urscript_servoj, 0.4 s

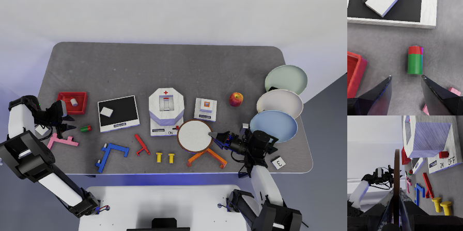R joints -13 65 21 16 -74 61, 263 -191 160, 47 87 -14, -6 -12 -99, 6. L joints 32 115 89 -68 30 105, 348 418 73, 18 -45 -87, -95 -32 -2, 34. Camera -1 -6 942, 41 -4 -91, -2 -100 3
servoj([-0.2265, 1.1337, 0.3684, 0.2806, -1.2894, 1.0647]) # right
rq_move(238) # right
servoj([0.5646, 2.0022, 1.5499, -1.1905, 0.5155, 1.8318]) # left
rq_move(153) # left

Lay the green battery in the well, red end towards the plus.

rq_move(255) # right
servoj([0.5596, 2.0144, 1.5575, -1.2525, 0.5123, 1.9172]) # left
rq_move(150) # left
